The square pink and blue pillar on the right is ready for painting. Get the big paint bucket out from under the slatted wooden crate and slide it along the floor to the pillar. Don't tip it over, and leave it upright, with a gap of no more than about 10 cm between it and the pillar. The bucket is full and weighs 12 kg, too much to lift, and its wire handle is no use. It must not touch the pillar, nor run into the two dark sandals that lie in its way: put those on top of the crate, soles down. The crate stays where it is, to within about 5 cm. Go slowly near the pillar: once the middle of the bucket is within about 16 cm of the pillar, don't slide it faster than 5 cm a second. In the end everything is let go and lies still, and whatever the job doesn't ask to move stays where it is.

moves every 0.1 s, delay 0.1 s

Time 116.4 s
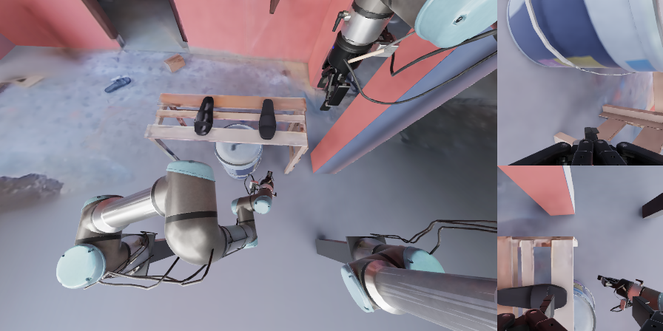C568 R555594339500600500493500400088 L529728324521570569519428567000

L478500495503504498500
L477500494503504498500
L477501494503504498500
L476501494503504498500
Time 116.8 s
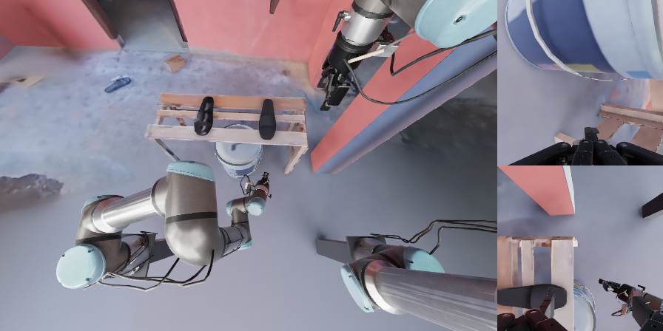C568 R555594339500600500493500400088 L524727322524568570520426565000

L476501494503504498500
L476501494503504498500
L476501494503504498500
L476501494504504498500
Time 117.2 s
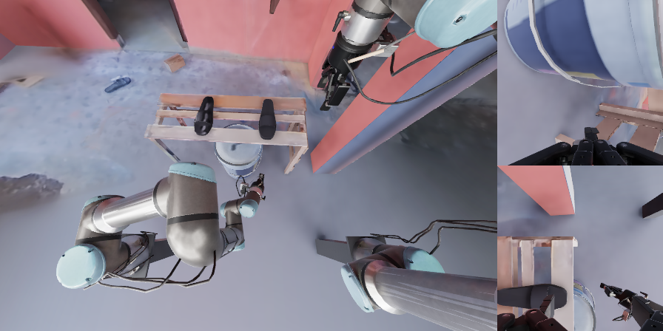C568 R555594339500600500493500400088 L518727321528565570520424562000

L475501494504504498500
L475501494504504498500
L477501494503504498500
L477501494503504498500
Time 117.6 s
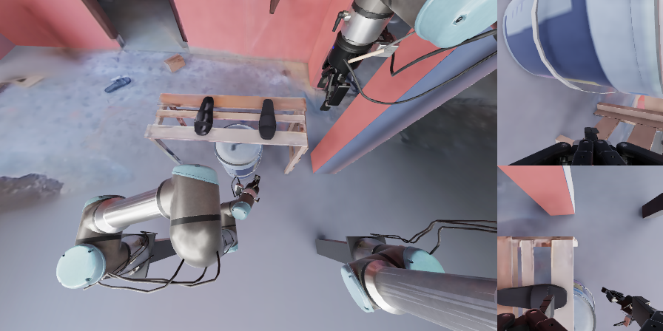C568 R555594339500600500493500400088 L513727319532563571521422559000

L477501495503504498500
L476502495503504498500
L476502495503505498500
L475501494503505498500
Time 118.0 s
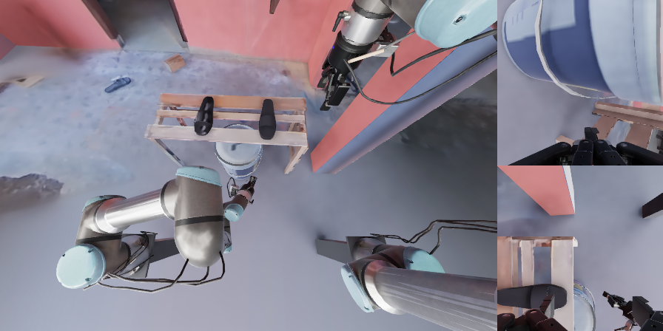C568 R555594339500600500493500400088 L508727318535560572521420557000

L475501494503505498500
L475501494503504498500
L477501494503504498500
L477501496503504498500
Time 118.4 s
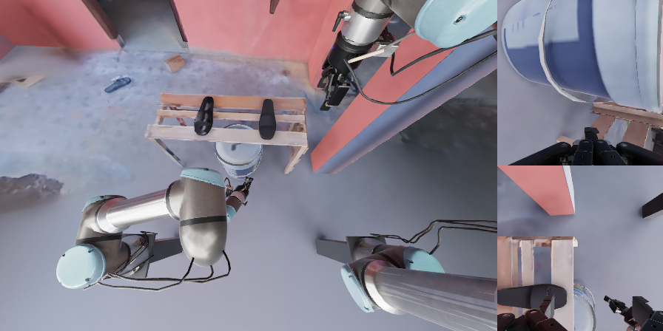C568 R555594339500600500493500400088 L502727317539558572522419554000

L477501497503504498500
L476501499503504498500
L476501499503504498500
L475501500503504497500
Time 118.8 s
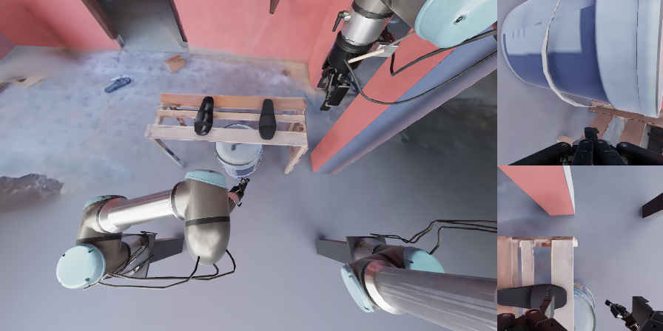C568 R555594339500600500493500400088 L497727316543555572522417551000

L475501500503504497500
L474501500504505497500
L478501501503504498500
L478501502503504498500
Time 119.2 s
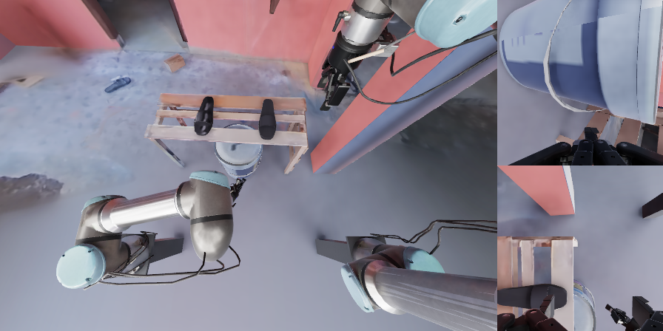C568 R555594339500600500493500400088 L491727316547552571521415548000

L478501503503504498500
L477501505503504498500
L476501505503504498500
L475501506503504498500
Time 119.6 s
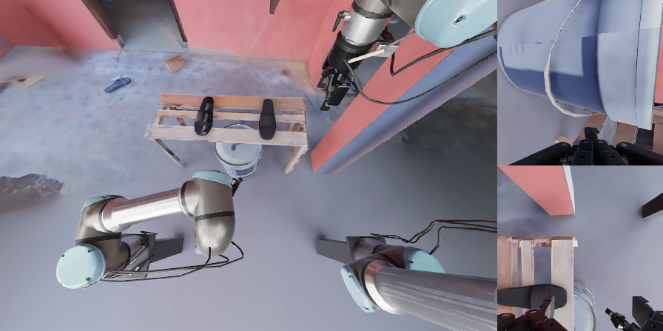C568 R555594339500600500493500400088 L486727316550550571521413545000

L475501506503504498500
L474501506503504498500
L477501506503504498500
L477501506503504498500
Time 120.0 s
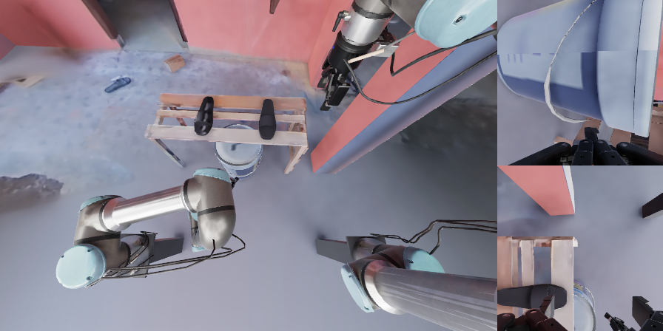C568 R555594339500600500493500400088 L481726318553547570521412542000

L477501506503504498500
L476501506503504498500
L476501506503504498500
L475500507503504498500
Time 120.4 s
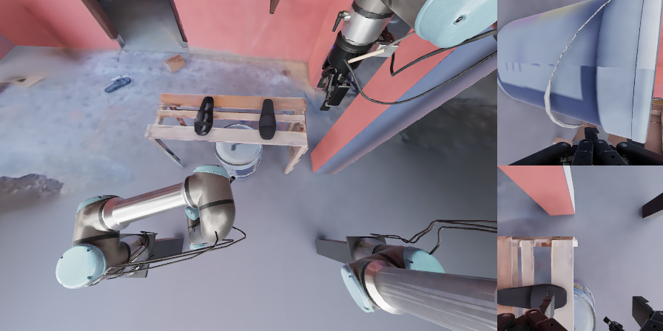C568 R555594339500600500493500400088 L475726319557544570521410539000

L475500507503504498500
L475500507503504498500
L477501506503504498500
L478501507503504498500
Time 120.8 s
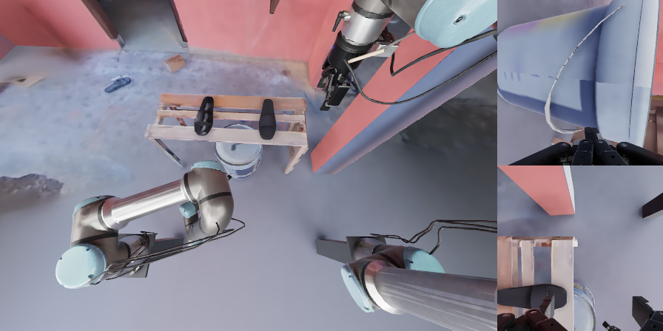C568 R555594339500600500493500400088 L470726321560541569520409537000

L478501508503504498500
L478501509504504498500
L477500510504504498500
L477500510504504497500
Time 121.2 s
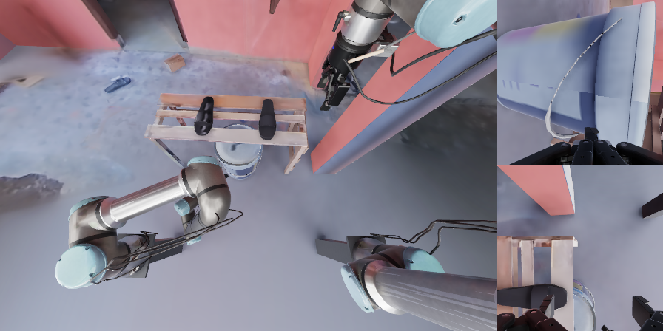C568 R555594339500600500493500400088 L465726323563538568520408534000

L477500510504504497500
L477501510503504497500
L481501508503504498500
L482501510503504498500
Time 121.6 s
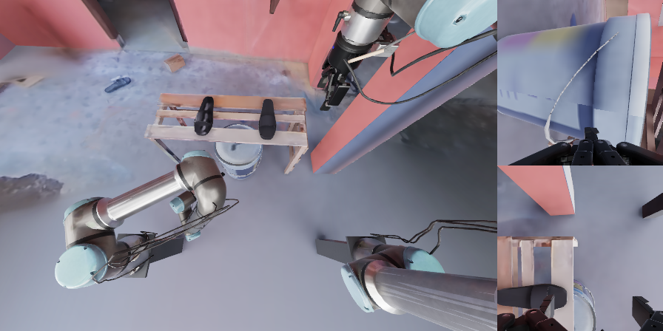C568 R555594339500600500493500400088 L459726325566535567519407530000

L483501512503504498500
L483501515503504498500
L483500517503504498500
L483500518503504498500
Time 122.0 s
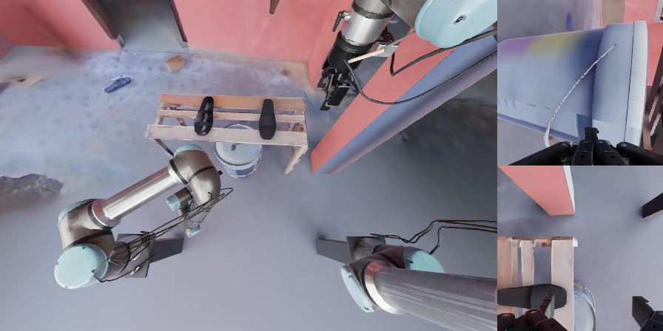C568 R555594339500600500493500400088 L455726328569532565518406527000

L483500518503504497500
L483501518503504497500
L486500514503504498500
L487501515503504498500
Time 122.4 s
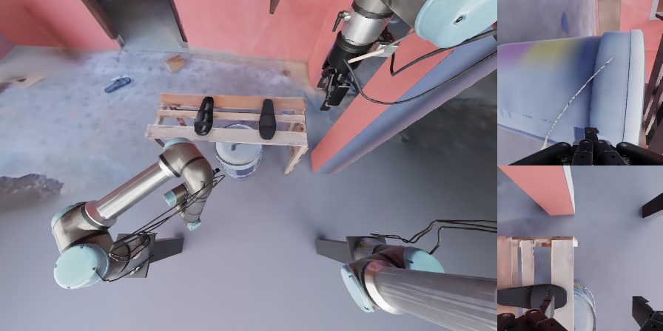C568 R555594339500600500493500400088 L451726333572528563516404524000

L488501516503504498500
L488501518503504498500
L488501520503504498500
L488500521503504498500
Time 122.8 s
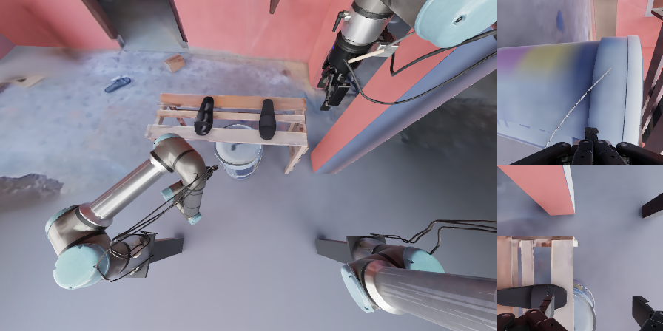C568 R555594339500600500493500400088 L449726336575526561516404522000

L488500522503504498500
L488499522503504498500
L489499521503504498500
L489499521503504498500
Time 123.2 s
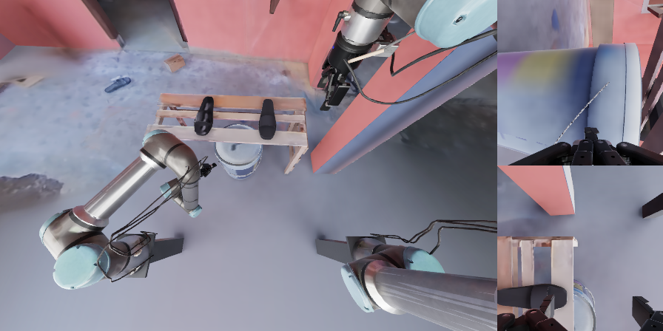C568 R555594339500600500493500400088 L446726341577523559515403519000

L490499521503504497500
L490500521504504497500
L490500522504504497500
L489500522504504497500
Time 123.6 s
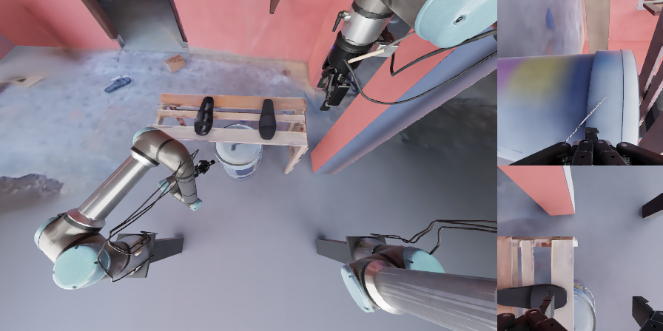C568 R555594339500600500493500400088 L443725346580520557513402516000

L489501522503504498500
L488501522503504498500
L490501518502503498500
L492501518503503498500
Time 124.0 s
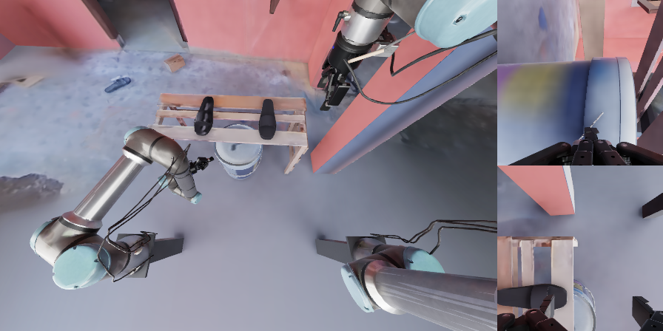C568 R555594339500600500493500400088 L441725352582516555511401512000

L494501519503503498500
L495501519503504498500
L496502519503504498500
L496502519502504498500
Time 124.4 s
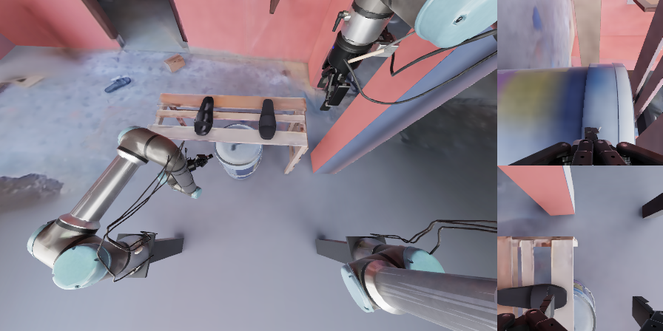C568 R555594339500600500493500400088 L439725356584513553510401509000

L496502517502503498500
L497502516502503498500
L497501512
L499501511
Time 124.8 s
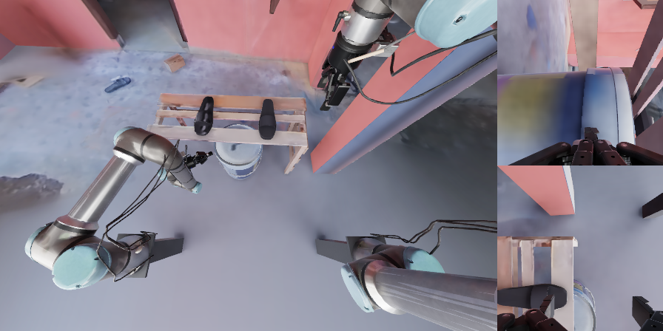C568 R555594339500600500493500400088 L439725361586511551508401507000

L500502510501502499500
L501502510
L501502509501502499500
L501502508
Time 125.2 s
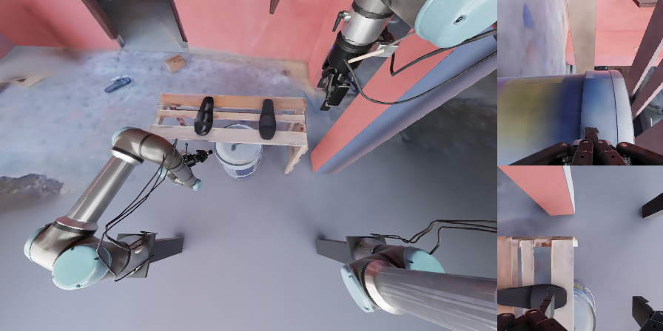C568 R555594339500600500493500400088 L439725363586510549508400506000

L501502507
L501502507501501499500
L501502506
L501502506
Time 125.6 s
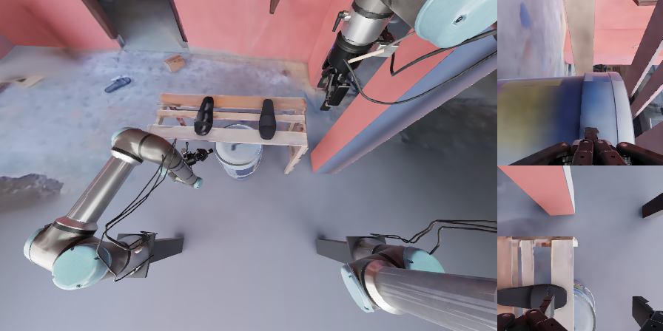C568 R555594339500600500493500400088 L439725365587509549507400505000

L501502505501501500500
L501502504
L501502504
L500502503
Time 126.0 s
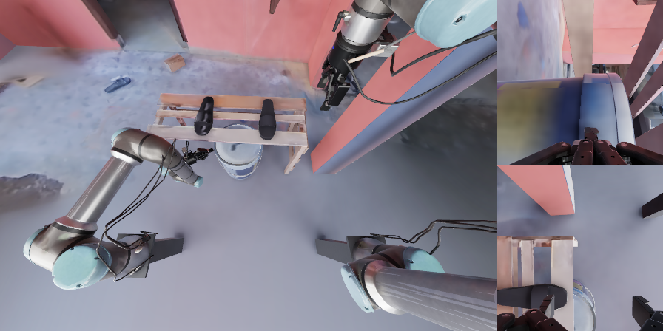C568 R555594339500600500493500400088 L440724366587508548507400504000

L500502503500501500500
L500502503
L500502503
L501502503501501499500
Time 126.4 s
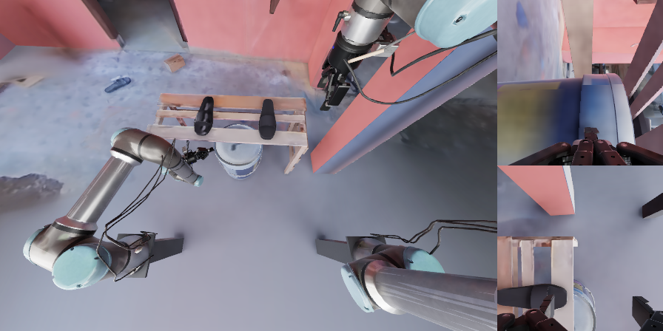C568 R555594339500600500493500400088 L440724367588508547507400504000

L501503503
L501503504
L501502504
L500502503
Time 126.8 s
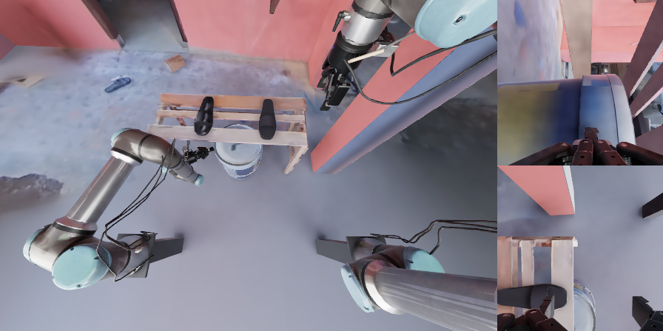C568 R555594339500600500493500400088 L440724368588507547506400503000

L500502502
L499502501
L499502500
L499502500
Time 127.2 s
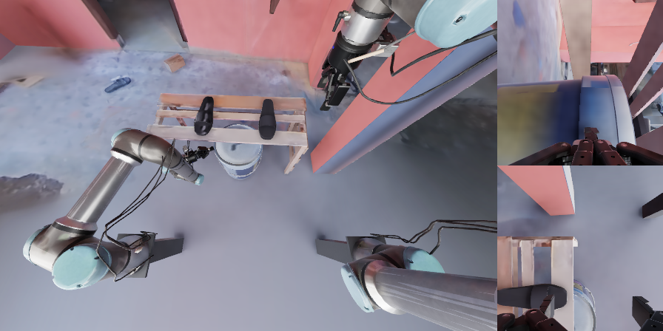C568 R555594339500600500493500400088 L441725369588507547506400503000

hold
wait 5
L504500500
L508499501
L510497500
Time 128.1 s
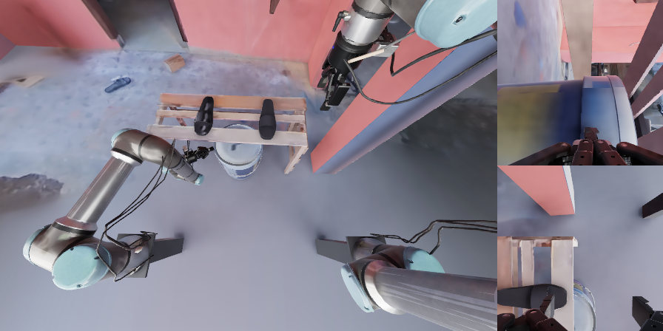C568 R555594339500600500493500400088 L441725369588507547506400503000

L511495500
L511494500
L510492500
L509492499
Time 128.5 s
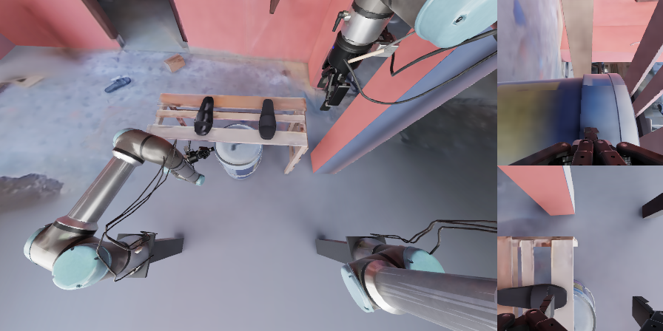C568 R555594339500600500493500400088 L442725369588507547506400504000

L510491498
L510490495
L510491492
L509491488
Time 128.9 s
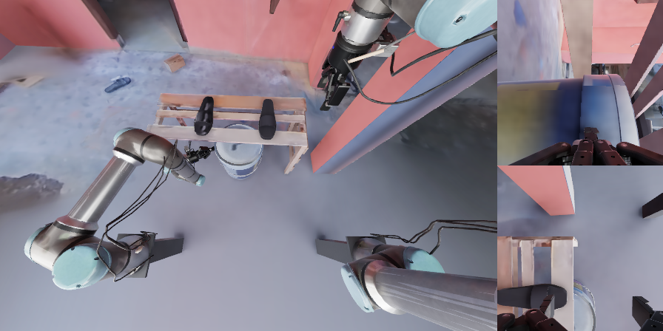C568 R555594339500600500493500400088 L443724368588508548506400504000

L509491485
L500500500500500500500
hold
L497499503
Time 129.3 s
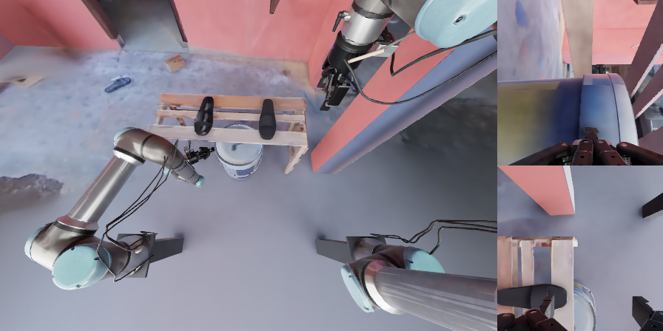C568 R555594339500600500493500400088 L443724368587508548506400505000

L493499505
L489499505
L489498506
L490499504
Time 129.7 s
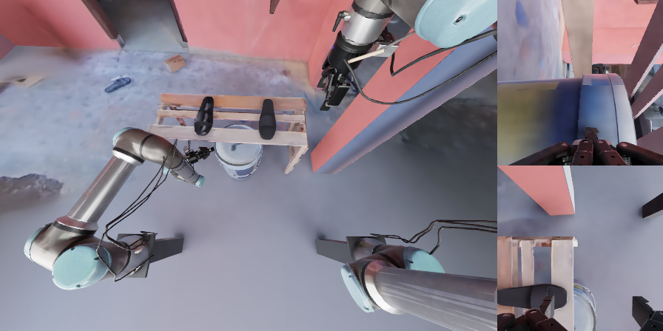C568 R555594339500600500493500400088 L442724368587508548506400505000

L494499502
L497499501
hold
hold
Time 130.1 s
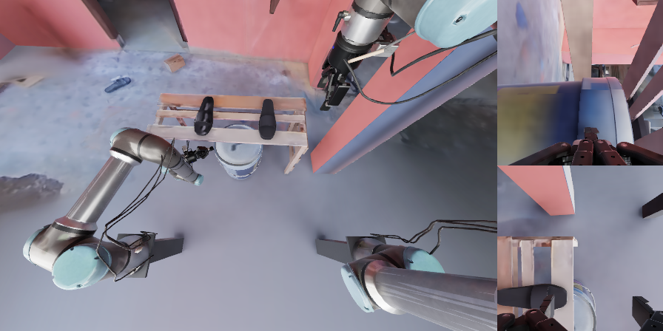C568 R555594339500600500493500400088 L440724369588508548506400505000

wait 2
L500493502501501500500
L500487503501502500500
L501483503
L502482502
L504484501
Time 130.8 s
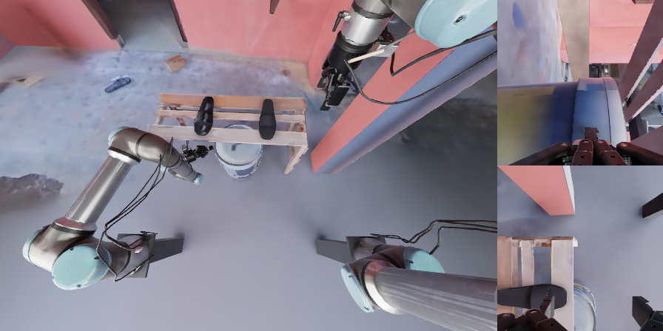C568 R555594339500600500493500400088 L440721369588507547506400504000

L506486500
L507489500
L507491500
L506493500
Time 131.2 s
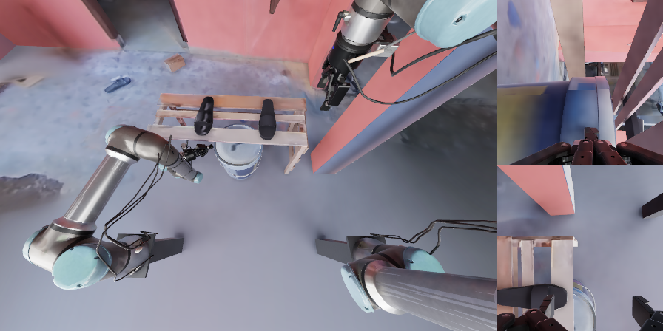C568 R555594339500600500493500400088 L441718369588507546506400503000

L505495500
L505495499
L504496499
L504496499
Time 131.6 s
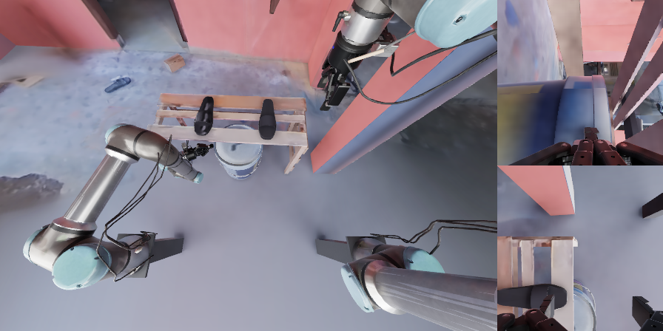C568 R555594339500600500493500400088 L442717369588507546506400503000

L504496500
L504496498
L504496497
L505495495
